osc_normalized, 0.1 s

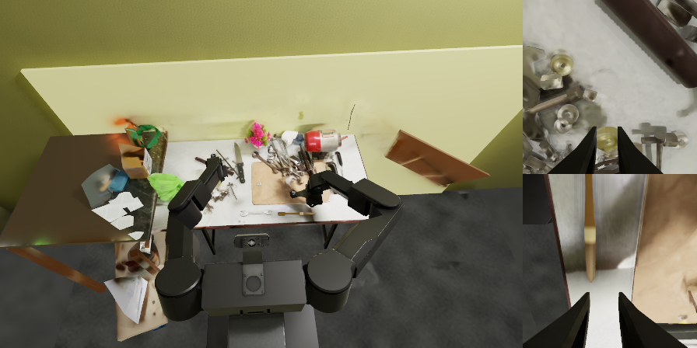R 445 -263 77, 0 0 -100, 100 -1 0, 25. L 621 183 36, 8 2 -100, 20 -98 0, 18. Camera -195 -30 1263, 57 0 -82, -4 -100 -2

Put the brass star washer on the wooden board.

[0.000, 0.000, 0.000, 0.000, 0.000, 0.000, 0.50, -0.036, -0.127, 0.007, 0.004, -0.010, -0.108, 0.75]
